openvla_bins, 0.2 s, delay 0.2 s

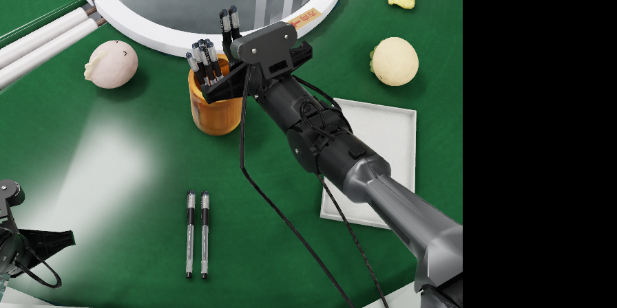R 6 -155 768, -46 -63 62, -88 41 -23, 21. L -308 152 785, -14 23 96, -95 23 -19, 9. Camera 850, 2 -45 -89

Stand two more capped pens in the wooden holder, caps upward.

126 127 133 128 127 127 53 128 128 128 128 128 128 28
